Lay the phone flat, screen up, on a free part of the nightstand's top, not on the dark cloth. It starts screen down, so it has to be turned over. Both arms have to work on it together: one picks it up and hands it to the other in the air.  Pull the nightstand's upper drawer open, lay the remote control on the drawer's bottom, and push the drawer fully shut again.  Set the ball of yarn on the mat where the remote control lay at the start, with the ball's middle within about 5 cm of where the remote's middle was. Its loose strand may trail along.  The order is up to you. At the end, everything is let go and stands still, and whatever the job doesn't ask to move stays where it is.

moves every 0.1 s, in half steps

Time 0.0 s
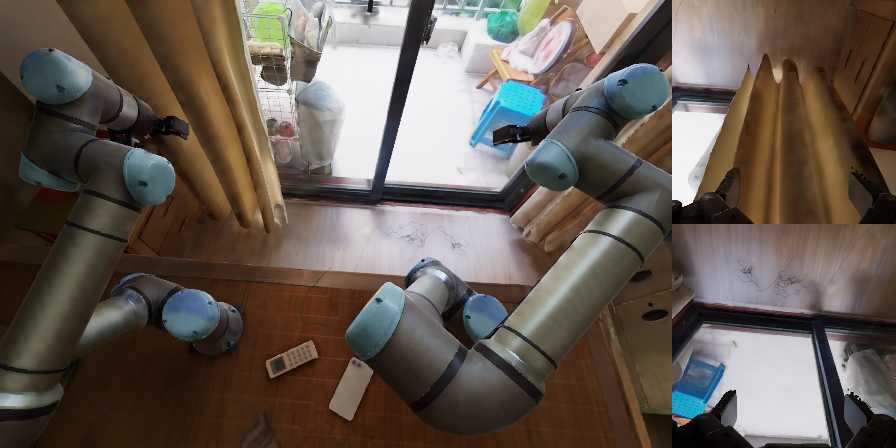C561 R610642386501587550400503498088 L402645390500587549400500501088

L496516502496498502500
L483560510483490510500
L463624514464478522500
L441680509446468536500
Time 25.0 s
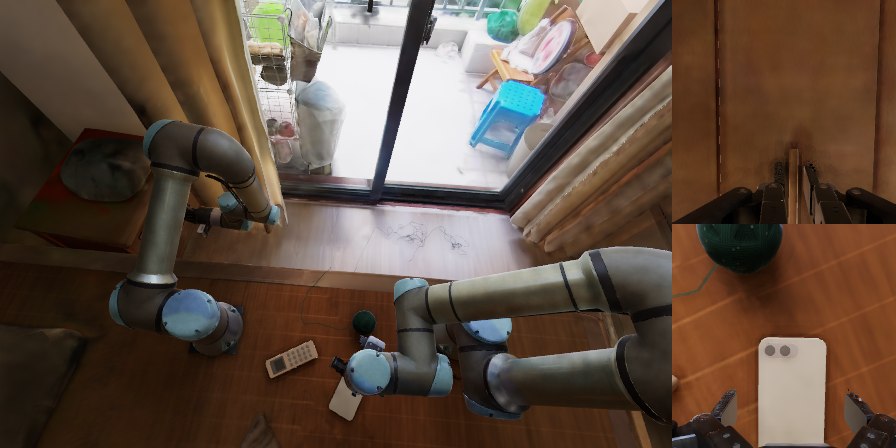C561 R519735261500600500588500452088 L337779415401499514501400500019

L494500501
L496500500
L494500501
L494500501
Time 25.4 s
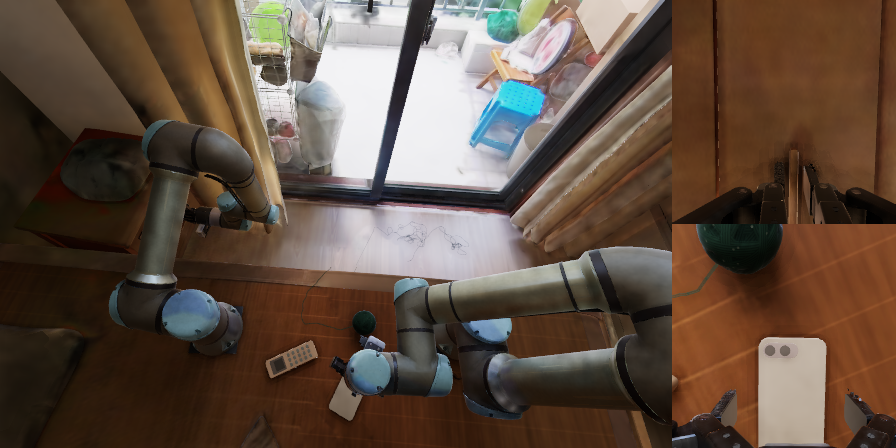C561 R519735261500600500588500452088 L336779415401499514501400500019

L496500500
L498500500
L496500500
hold
hold
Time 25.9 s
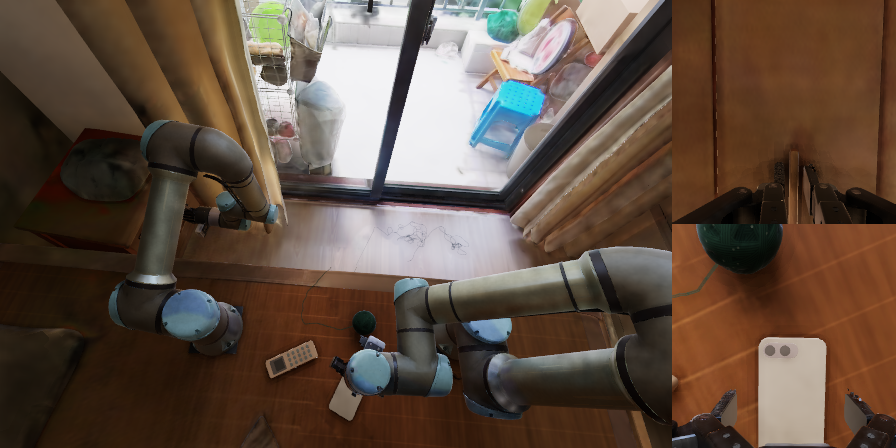C561 R519735261500600500588500452088 L336778415401499514501400500019

hold
hold
L500500500500500500490
L500500500500500500490
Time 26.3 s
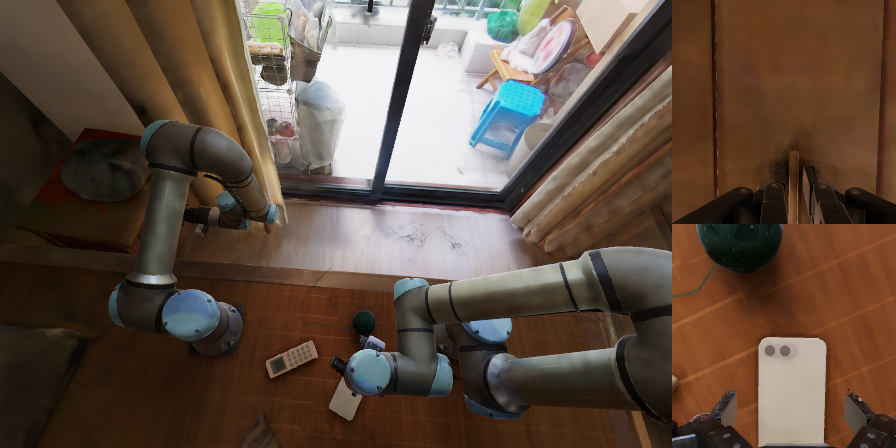C561 R519735261500600500588500452088 L336778415401499514501400500013

L500500500500500500491
hold
L502498500
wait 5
L500498500500500500492
L500498500500500500492
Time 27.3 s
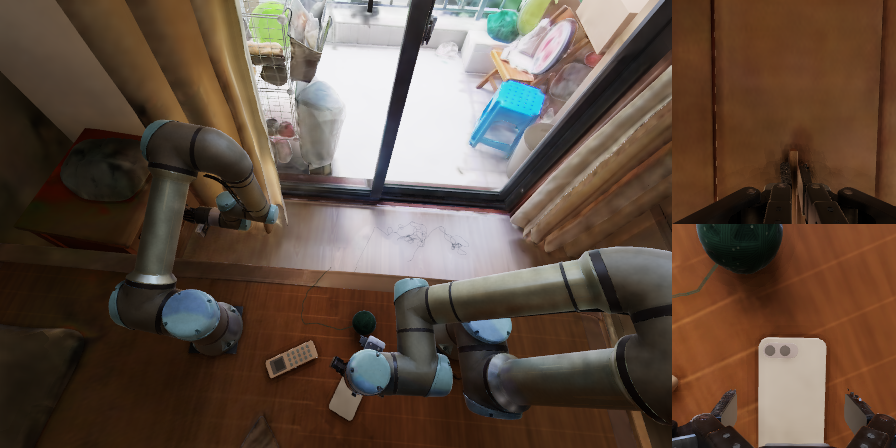C561 R519735261500600500588500452088 L336778415401499514501400500009

L500500500
L500500500500500500514
L500510504
L498510502
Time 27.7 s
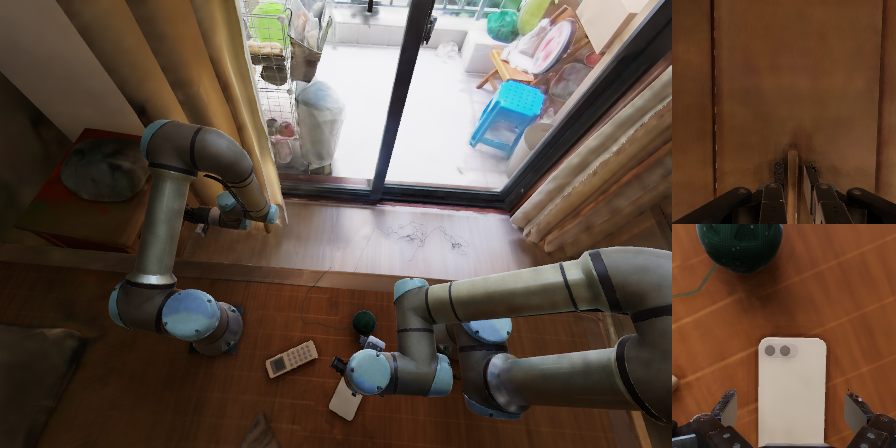C561 R519735261500600500588500452088 L336779416401499514501400500021

L498510502500500500490
L498502498500500500486
L500502500500500500488
L500504500500500500495
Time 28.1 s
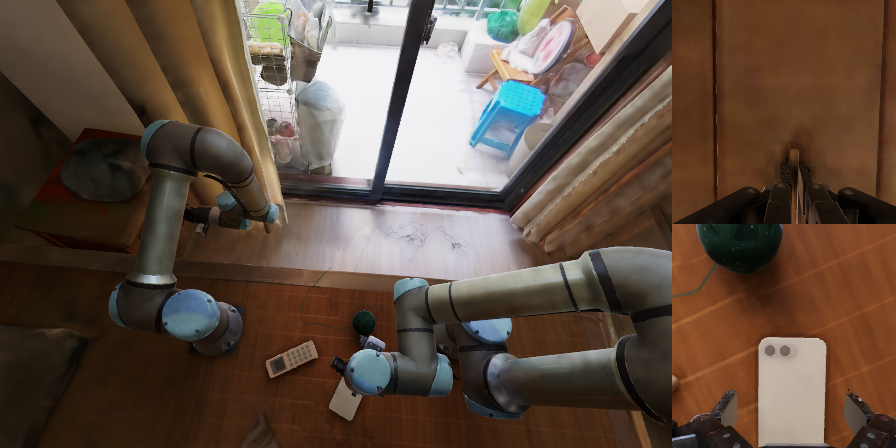C561 R519735261500600500588500452088 L336778416401499514501400499010

L500508500
L498510500
L498510500
L498510500
L498510500
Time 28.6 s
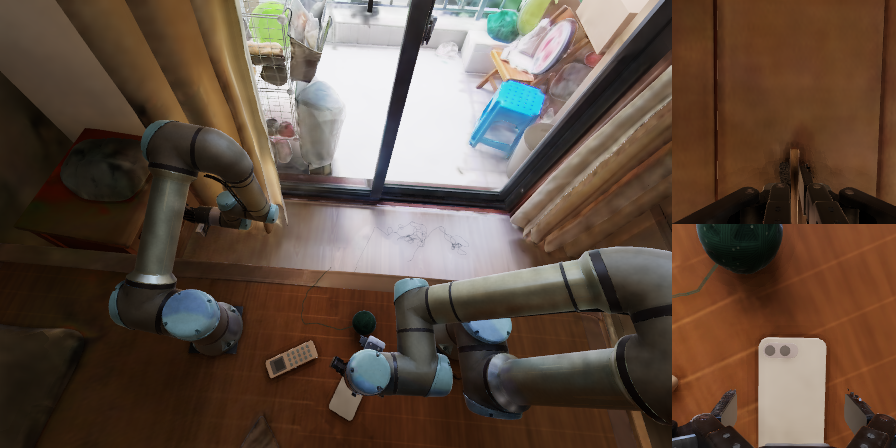C561 R519735261500600500588500452088 L336778416401499514501400499010

L500508500
L498510500
L498510500
L498510500
L498510500
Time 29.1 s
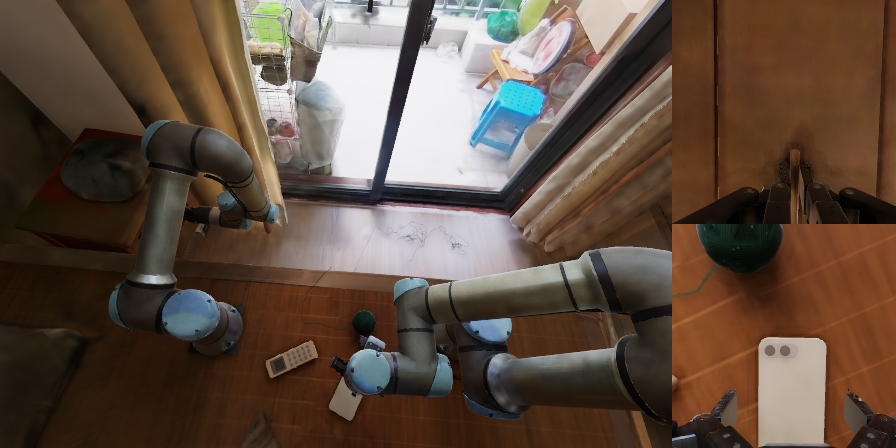C561 R519735261500600500588500452088 L336779415401499513501400499010

L498508500
L498510500
L498508500
L498510502
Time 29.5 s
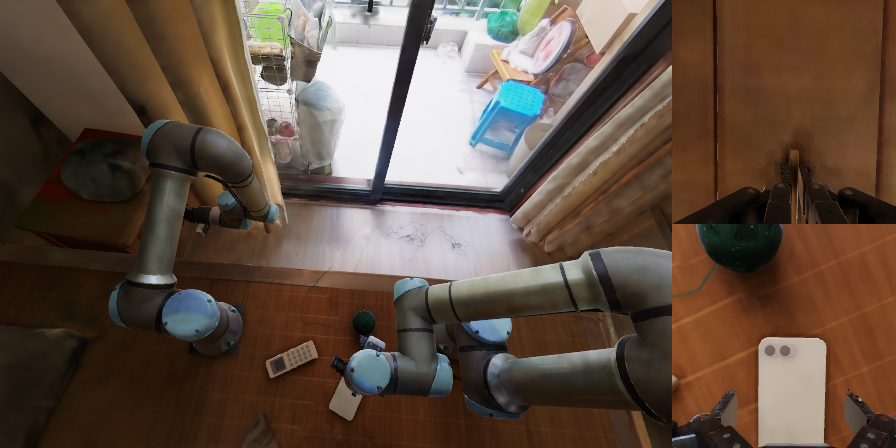C561 R519735261500600500588500452088 L336779415401499513501400499010

L498508502
L498508502
L498510502
L498508500
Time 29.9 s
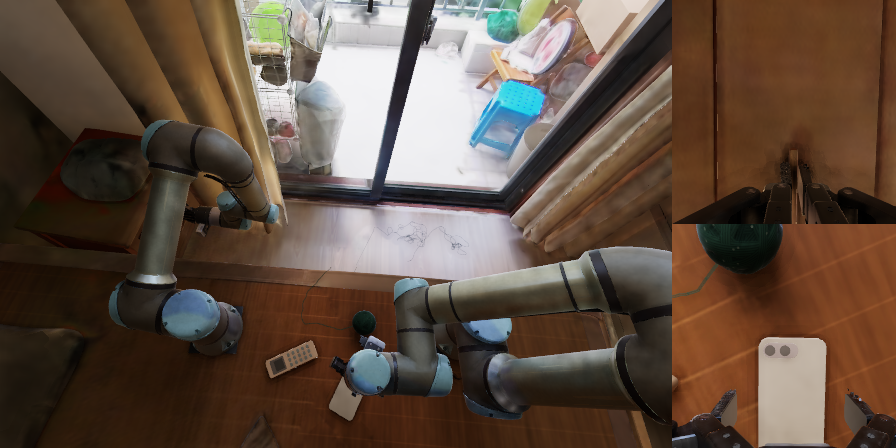C561 R519735261500600500588500452088 L336778415401499513501400499009

L498510502
L498510502
L496510502
L496510502
L498510500
L498508504
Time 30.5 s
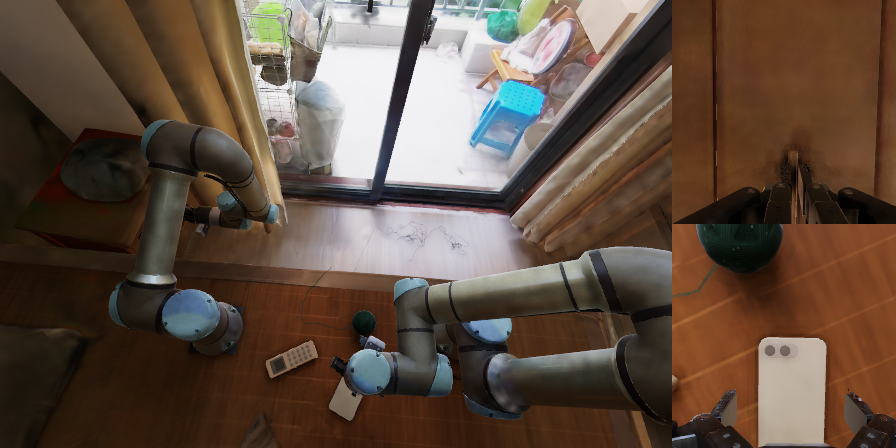C561 R519735261500600500588500452088 L336778415401499513501400500009

L498512504
L496510504
L496508504
L496510502
L496510502
L496510502
L496510502
L494510503
L496510502
L494510503
L496508502
L494510501
L494510501
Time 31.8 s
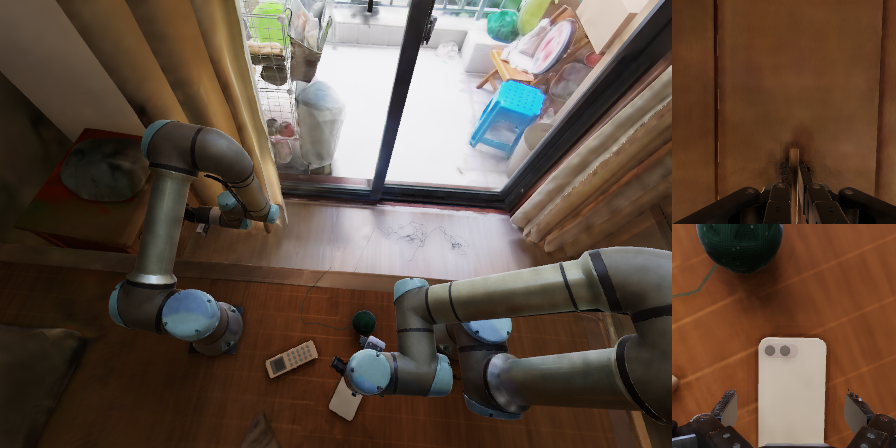C561 R519735261500600500588500452088 L336778415401499513501400499009

L496508500
L494510501
L494510501
L496508498
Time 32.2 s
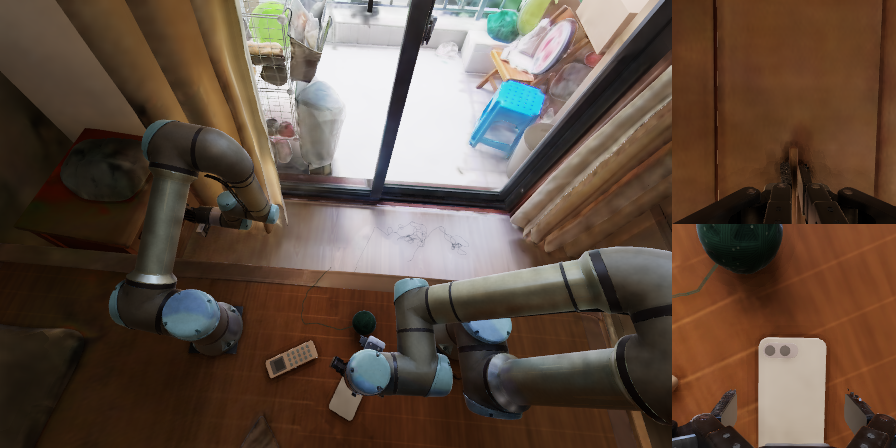C561 R519735261500600500588500452088 L336779416401499514501400499010

L494510501
L496508498
L494510501
L496508498
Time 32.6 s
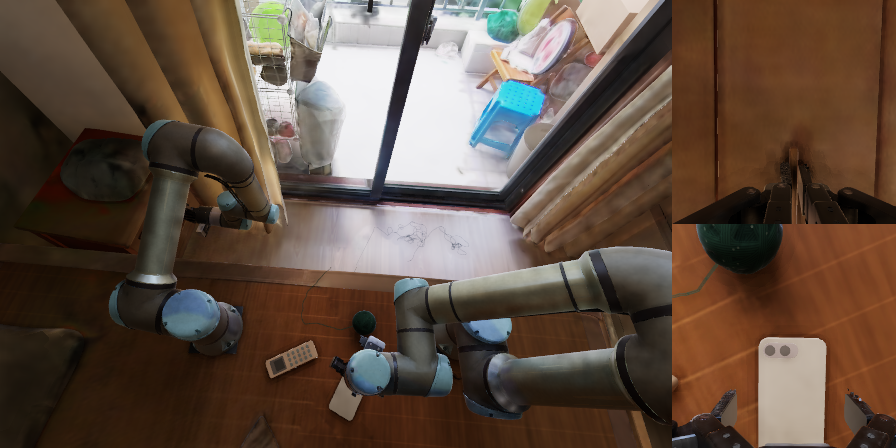C561 R519735261500600500588500452088 L337778416401499514501400499009

L494510501
L494512499
L492510499
L492508501
L494510499
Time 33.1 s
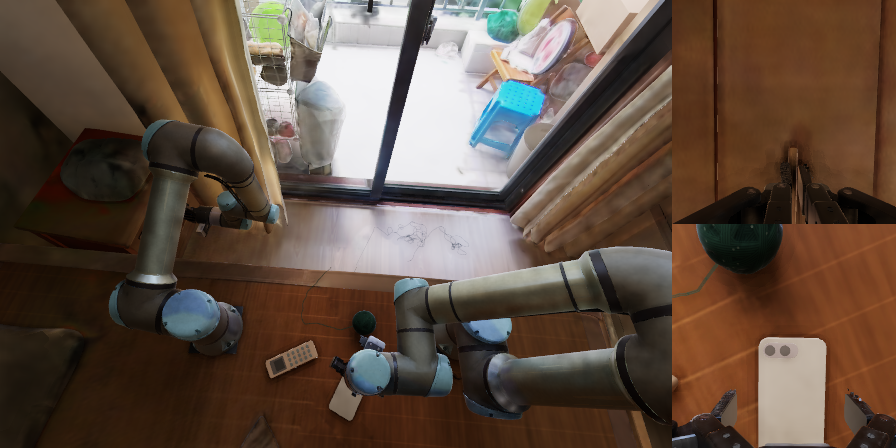C561 R519735261500600500588500452088 L337778416401499514501400499010

L494510501
L496508498
L494510499
L496508498
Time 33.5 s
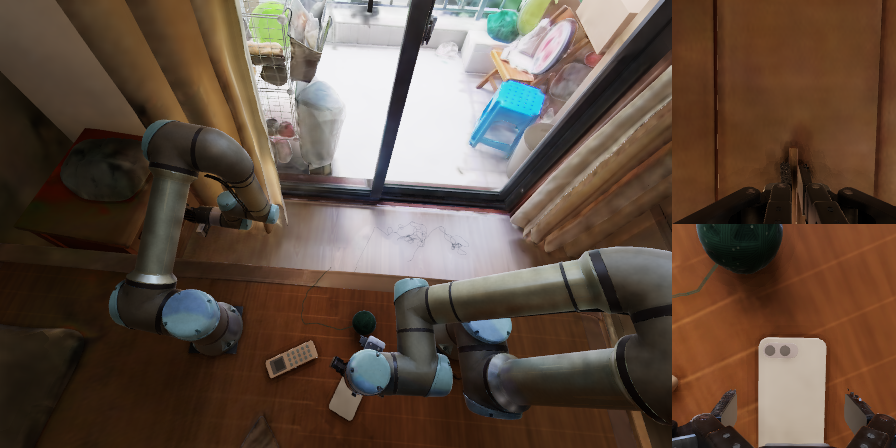C561 R519735261500600500588500452088 L337778416401499514501400499010

L494510501
L496508498
L494510501
L496508498
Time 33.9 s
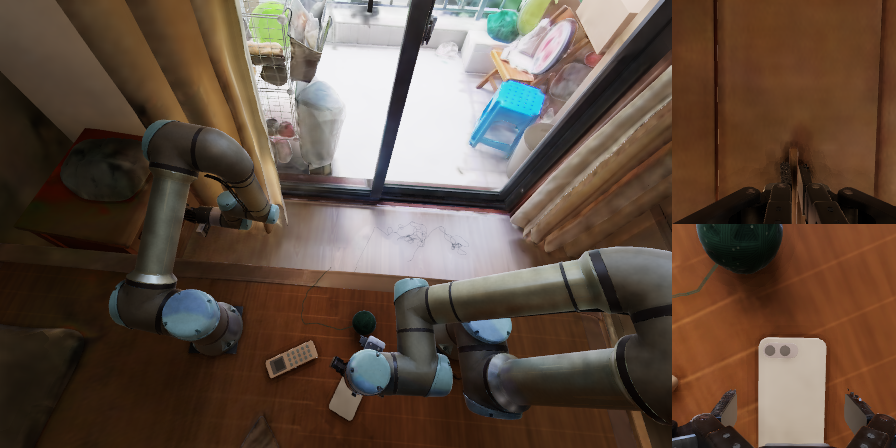C561 R519735261500600500588500452088 L337779415401499513501400499010

L494510501
L494508501
L494510503
L494508501
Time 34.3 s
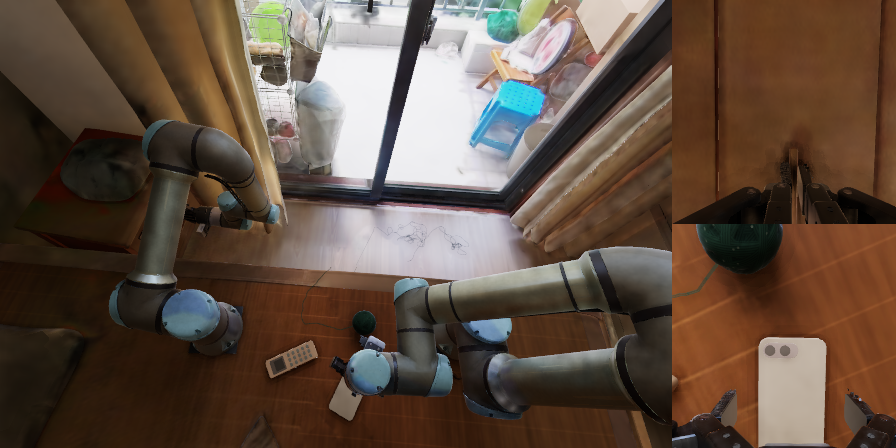C561 R519735261500600500588500452088 L337779416401499514501400499009

L492510503
L492504497
L490504501
L492504497
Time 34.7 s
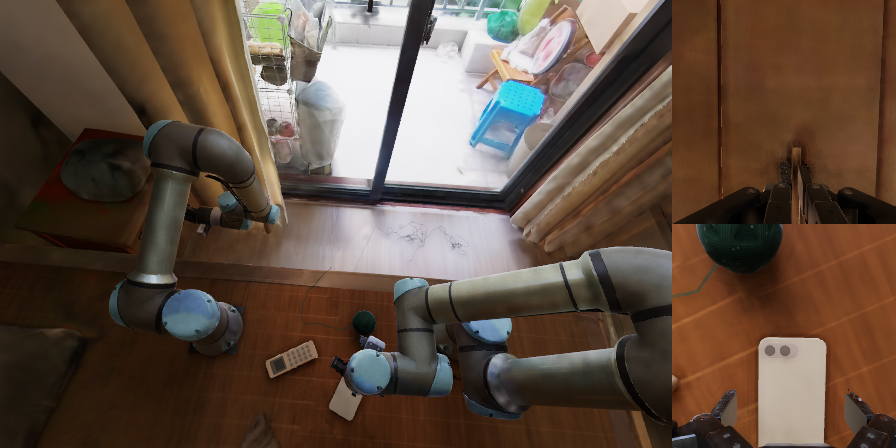C561 R519735261500600500588500452088 L337779416401499514501400499009

L490504501
L492504499
L492504501
L492504499
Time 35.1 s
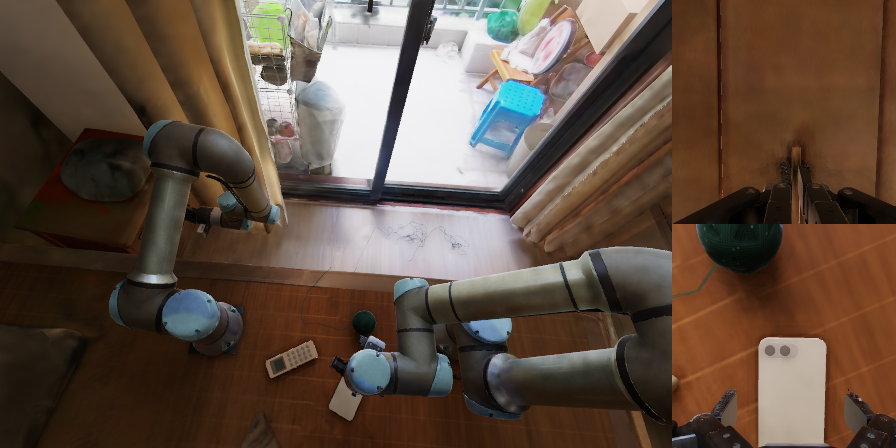C561 R519735261500600500588500452088 L337779416401499514501400500009

L490504501
L494504499
L488504501
L490504501
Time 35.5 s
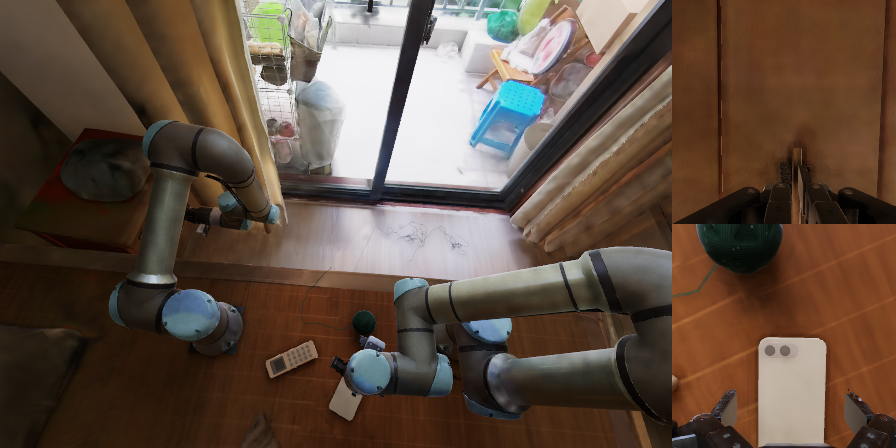C561 R519735261500600500588500452088 L337779415401499514501400500009

L494504499
L488504501
L490504501
L494502499
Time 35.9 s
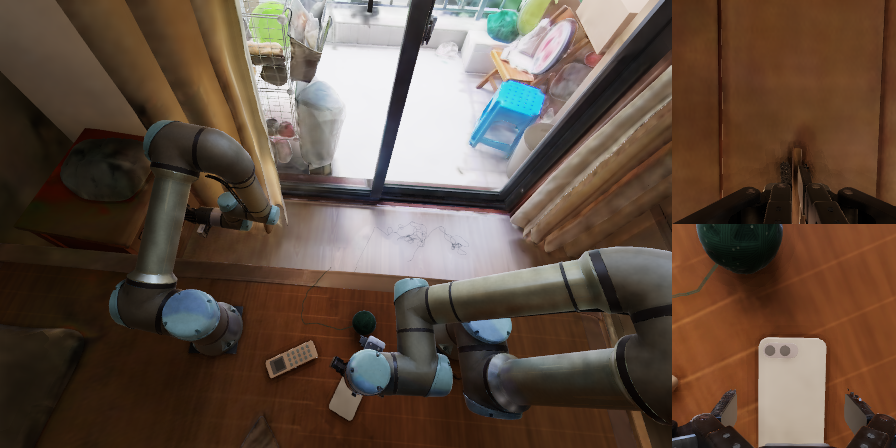C561 R519735261500600500588500452088 L337779415401499514501400500009

L490502501
L494502499
L488502501
L490502501
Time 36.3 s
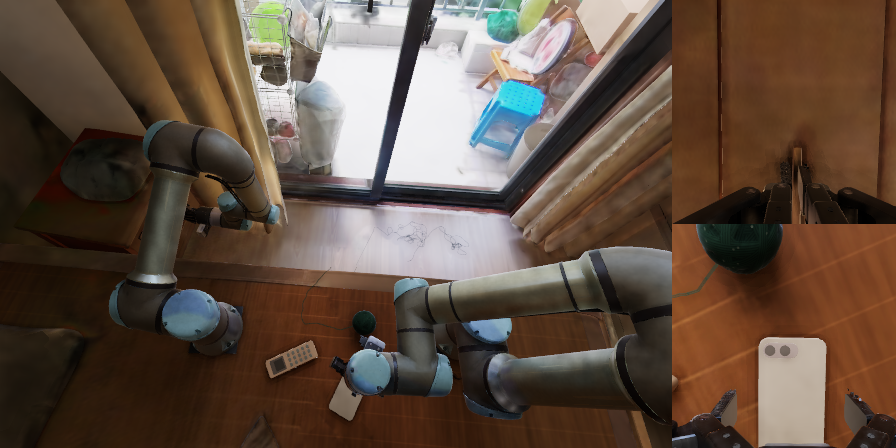C561 R519735261500600500588500452088 L337779415401499514501400500009

L492502499
L490502503
L494504501
L490502503
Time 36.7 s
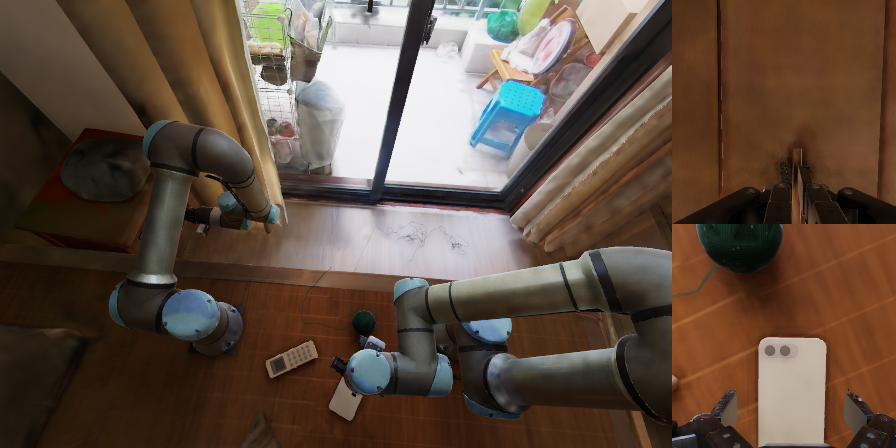C561 R519735261500600500588500452088 L337779415401499514501400500009

L494502501
L492502503500500500510
L500500500500500500510
L500500500500500500509
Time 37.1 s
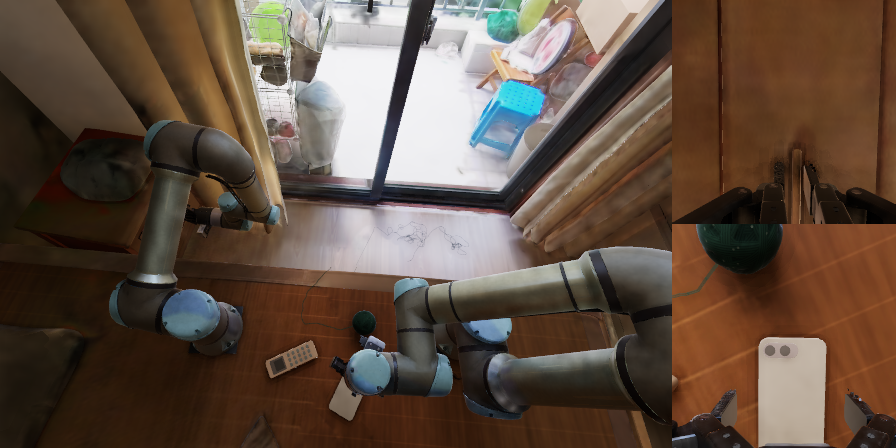C561 R519735261500600500588500452088 L337779415401499514501400500019

hold
hold
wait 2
L498498500
L498496500
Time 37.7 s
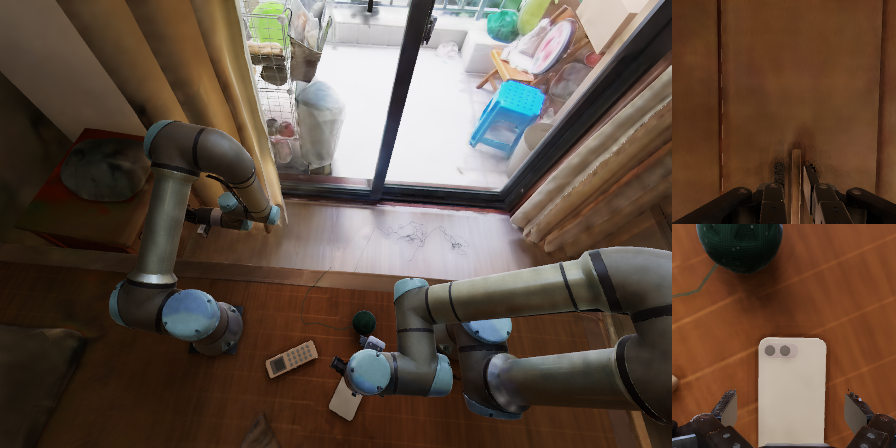C561 R519735261500600500588500452088 L337779415401499514501400500019

L496496500
L496498500
L496500500
L496500500
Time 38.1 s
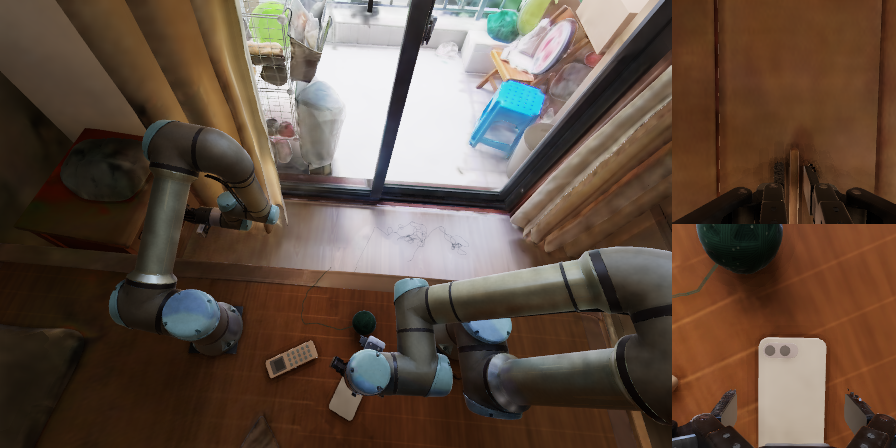C561 R519735261500600500588500452088 L337779415401499514501400500019

L494500501
L494500501
L496500502
hold
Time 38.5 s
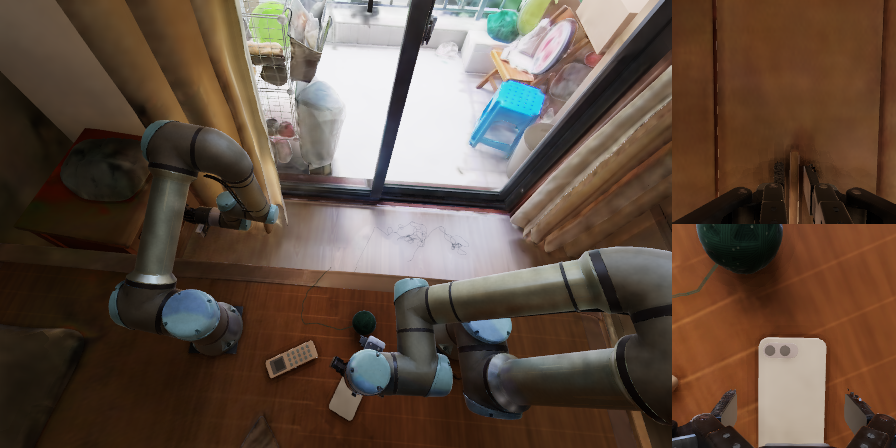C561 R519735261500600500588500452088 L336779415401499514501400500019

hold
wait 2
L498502500500500500491
L498502500500500500491
L500502500500500500492
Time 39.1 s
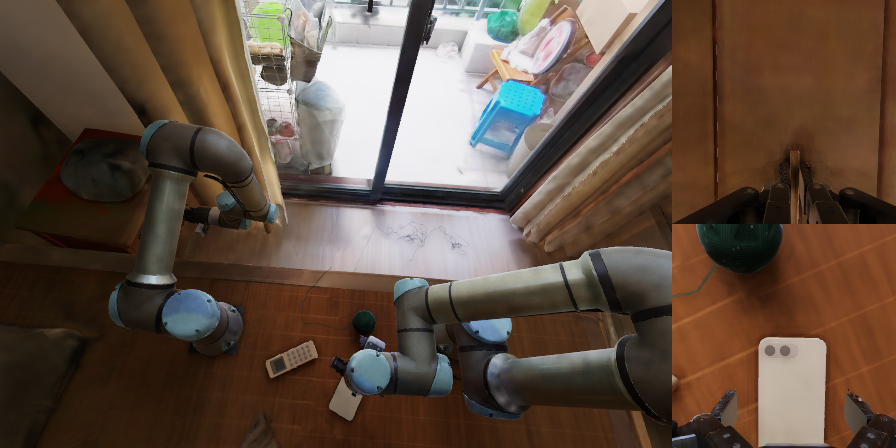C561 R519735261500600500588500452088 L336778415401499514501400500010

L500500500
L500500500
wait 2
L500500500500500500509
L500500500500500500509
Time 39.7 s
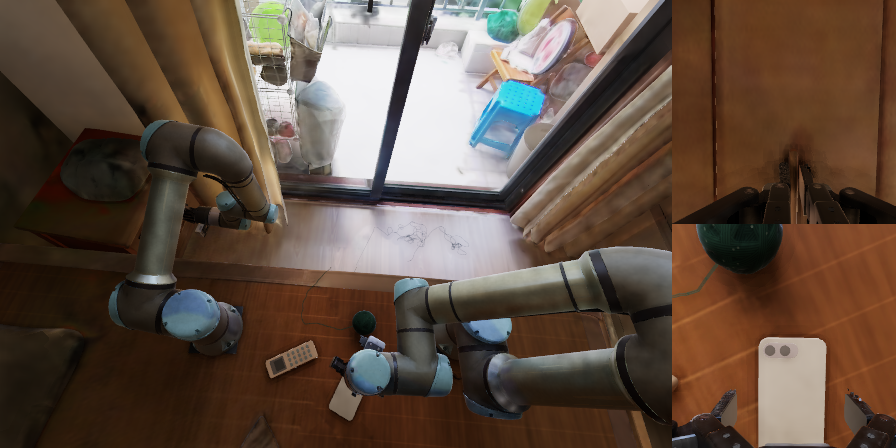C561 R519735261500600500588500452088 L336778415401499514501400500015

L500500500500500500508
hold
hold
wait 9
L500500500500500500490
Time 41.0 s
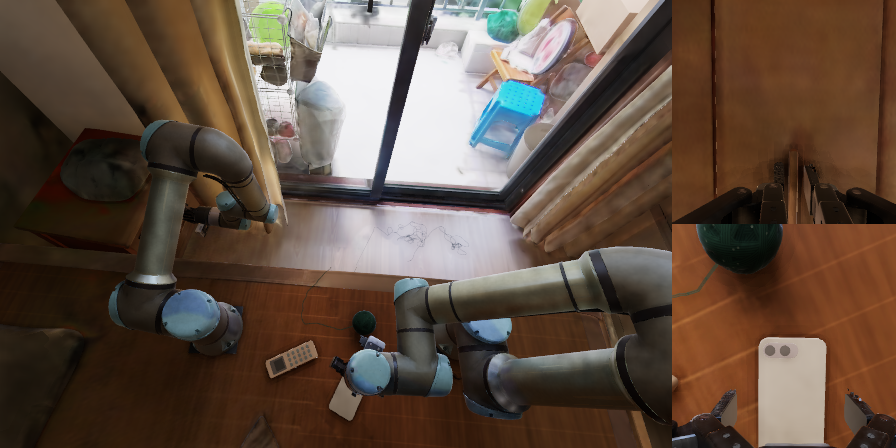C561 R519735261500600500588500452088 L336778415401499514501400500019

L500500500500500500490
L500500500500500500491
hold
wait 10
L500500500500500500492
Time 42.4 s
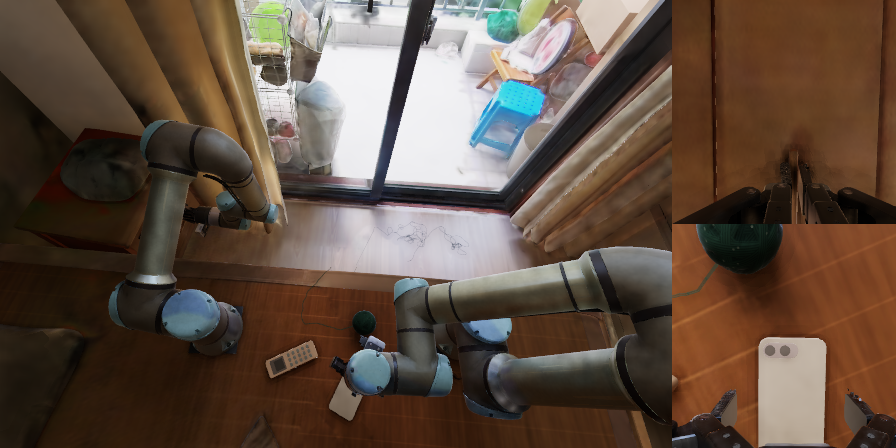C561 R519735261500600500588500452088 L336778415401499514501400500009

L500500500500500500492
L500500500500500500492
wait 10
R500508500 L502500500
R500514500 L506500499
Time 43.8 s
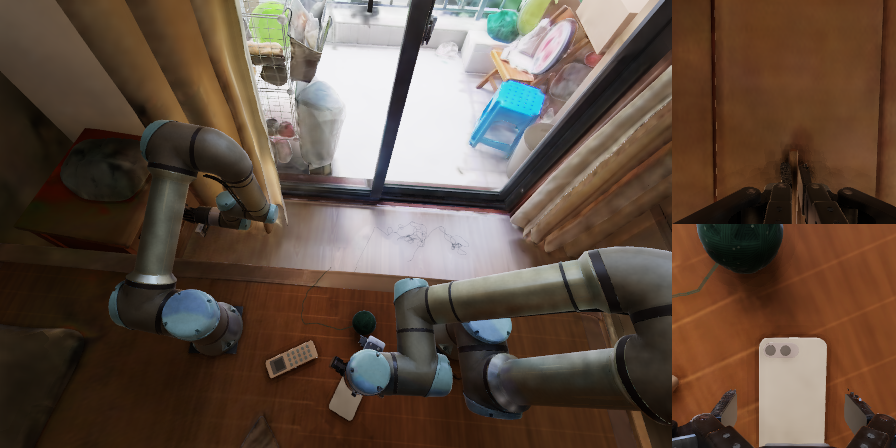C561 R519736261500600500588500452088 L336778415401499514501400500009

R502524500 L508500499
R504528500 L512500499
R504530500 L510500499
R504530500 L510500497
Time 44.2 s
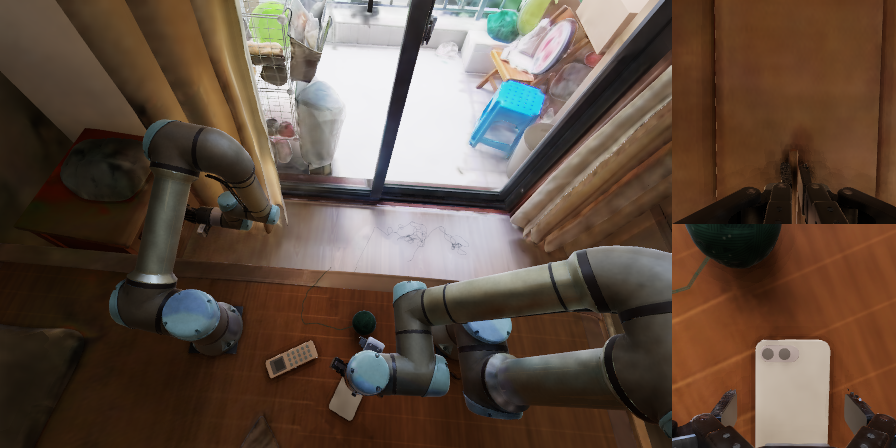C561 R519741261500600500588500452088 L337778415401499514501400500009

R504530500 L508500499
R504530500 L508500499
R504526500 L508500499
R504522500 L508498499
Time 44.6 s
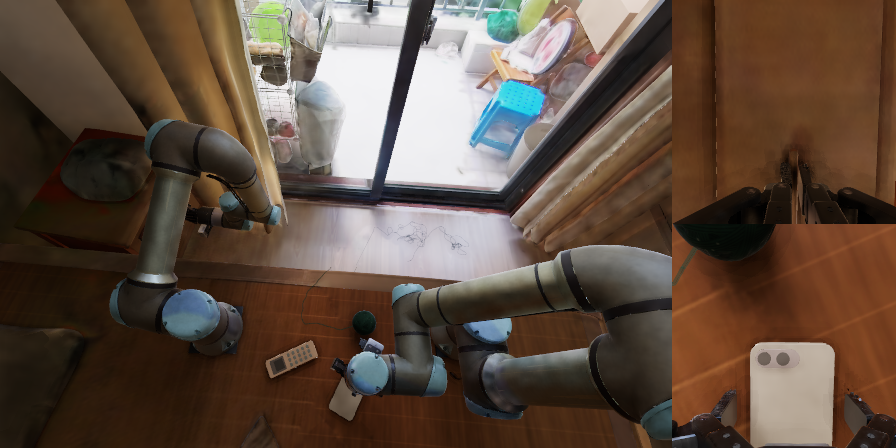C561 R519746261500600500588500452088 L339778415401499514501400500009

R504518500 L508498499
R502514500 L506500499
R502508500 L506500499
R502506500500502500500 L506500499
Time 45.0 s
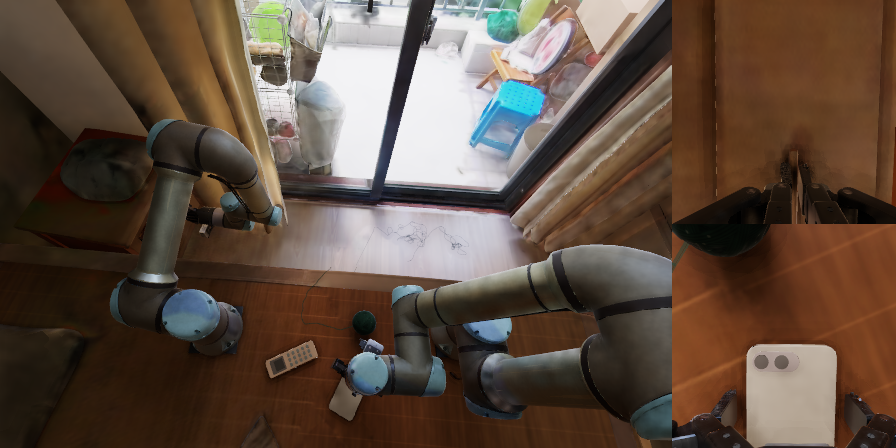C561 R520748261500600500588500452088 L340778415401499514501400500009

R502504500500502500460 L508500499
R500504500500502500460 L510500497
R500502500500500500460 L512500497
R500502500500500500460 L512498497
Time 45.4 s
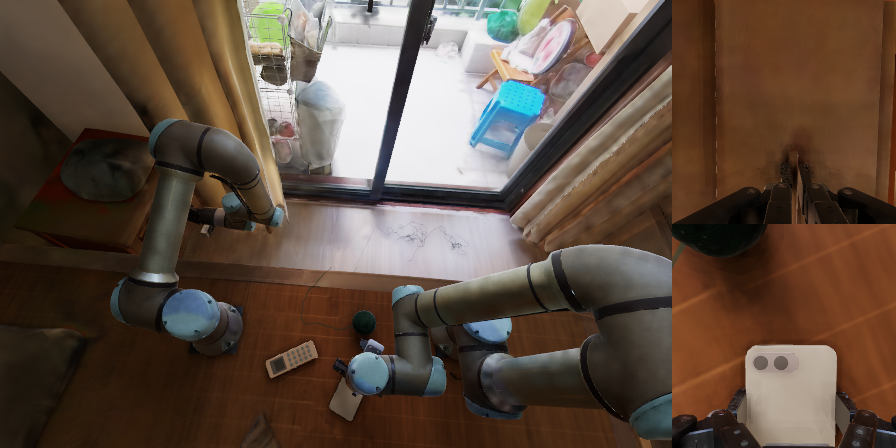C561 R520748261500600500587500451072 L341778414401499514501400500009

R504496502500500500460 L514500496
R502500502500500500460 L516500496
R504496502 L518500496
L520500496
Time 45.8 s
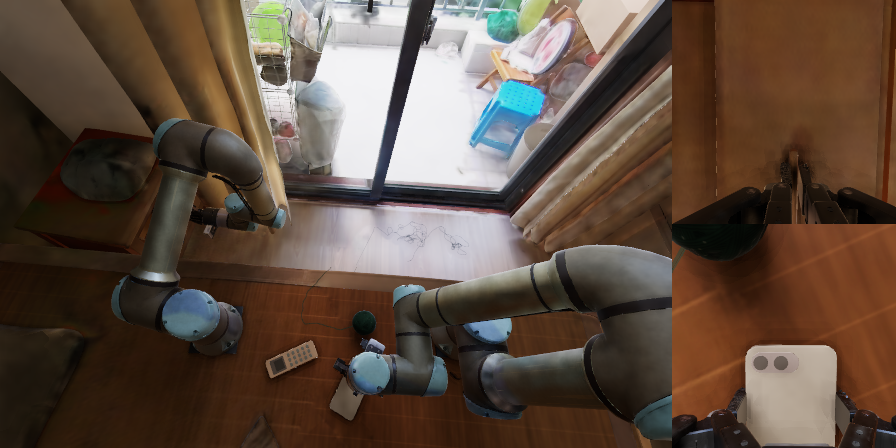C561 R520748261500600500587500451072 L344778414401499514501400500009

L522500496
L524500495
L526500495
L528500495
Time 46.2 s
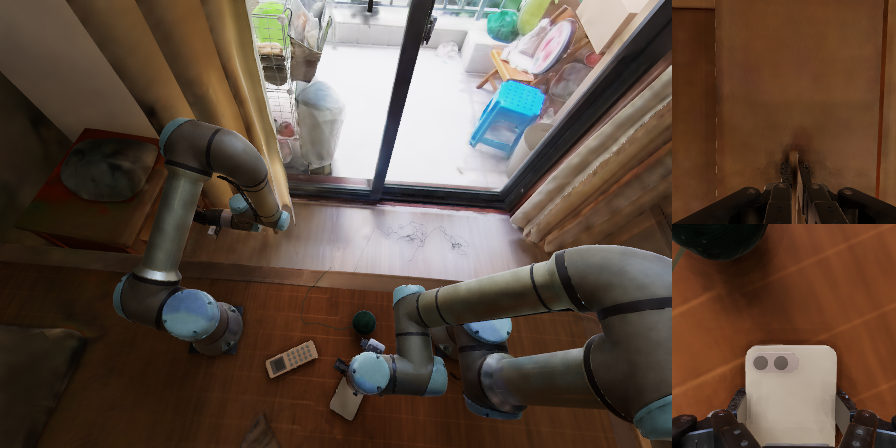C561 R520748261500600500587500451072 L349778413401499514501400500009

L530500495
L530500495
L530500495
L530500495
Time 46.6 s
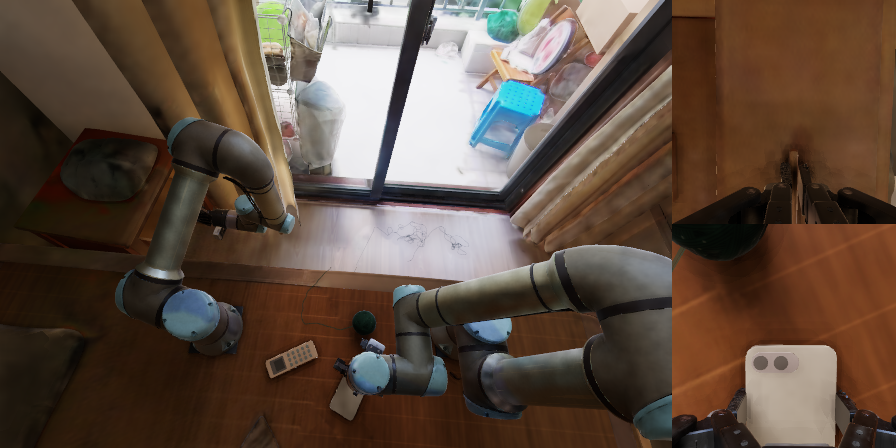C561 R520748261500600500587500451072 L354778412401499514501400500009

L530500495
L532500494
L532500494
L532500494
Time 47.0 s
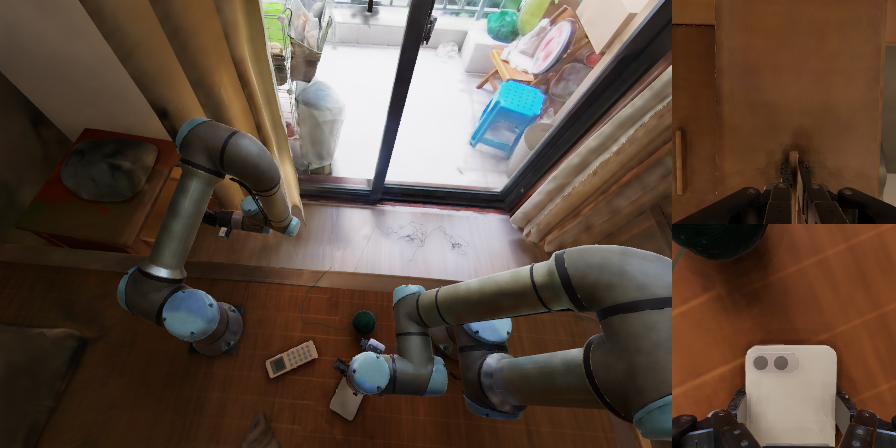C561 R520748261500600500587500451072 L359778411401499514501400500009

L530500495
L530500495
L530500495
L530500495
